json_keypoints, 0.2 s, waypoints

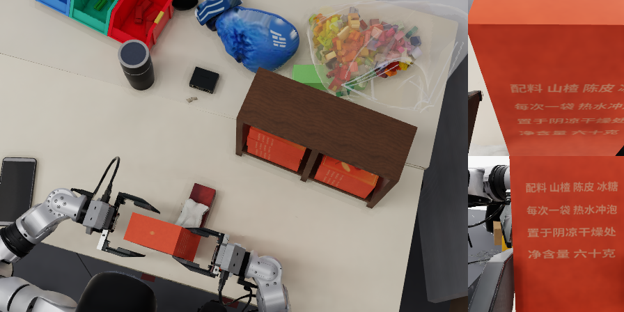R 197 -31 201, -1 99 14, 100 0 9, 49. L 200 43 183, 0 -99 -13, -100 1 -9, 81. Camera 42 -174 1392, 28 8 -96, 30 -95 0
{"right": {"points": [198.3, -150.0, 184.2, 162.5, -31.1, 197.6, 231.1, -31.2, 203.9]}, "left": {"points": [200.2, 161.8, 198.6, 150.0, 43.3, 178.8, 250.6, 42.2, 188.1]}}

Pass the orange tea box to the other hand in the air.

{"right": {"points": [200.9, -163.2, 183.2, 186.4, -44.6, 200.7, 212.8, -44.7, 203.0]}, "left": {"points": [205.9, 169.8, 196.5, 155.5, 51.7, 174.7, 256.6, 50.5, 184.0]}}
